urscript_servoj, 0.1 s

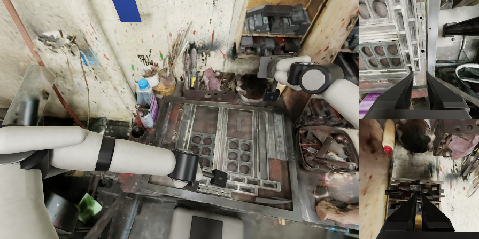R joints -63 40 -52 -90 -87 -28 -37, 647 -134 262, 81 5 -58, -6 100 0, 8. L joints -91 45 -105 -129 43 55 -23, 251 90 104, -1 0 -100, -100 9 1, 28. Camera 123 43 735, 48 17 -86, 17 -98 -10
servoj([-1.1024, 0.7018, -0.9118, -1.5717, -1.5211, -0.4908, -0.6426]) # right
rq_move(233) # right
servoj([-1.5919, 0.7807, -1.8281, -2.2552, 0.7470, 0.9571, -0.3933]) # left
rq_move(177) # left

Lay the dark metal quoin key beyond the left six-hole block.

servoj([-1.0859, 0.7823, -0.9225, -1.6811, -1.4857, -0.4692, -0.7046]) # right
rq_move(255) # right
servoj([-1.6678, 0.8573, -1.8800, -2.2607, 0.6515, 0.8757, -0.4936]) # left
rq_move(178) # left
